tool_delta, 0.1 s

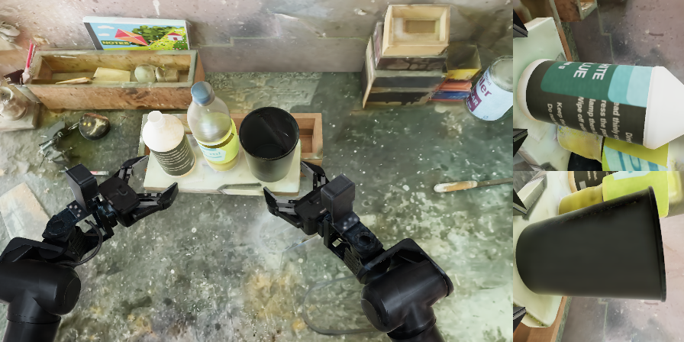R 23 744 303, -61 24 76, 79 10 60, 86. L -215 742 317, 68 25 69, 73 -11 -68, 85. Camera 891, -4 92 39, 100 4 0

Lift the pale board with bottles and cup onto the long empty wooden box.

R517497519507503500489 L517505522494504500489
